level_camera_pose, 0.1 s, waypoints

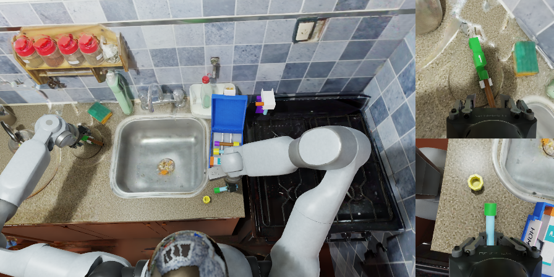R 60 1125 311, -4 100 -1, -21 0 98, 16. L -544 1053 509, -10 93 35, 60 -23 77, 48. Camera 1143, -2 90 43, 100 2 0
R515781328496600499479500598016 L364763377490593535560477577048

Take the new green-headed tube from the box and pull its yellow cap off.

R515781328496600499479500598000 L348764387488598517541489591048
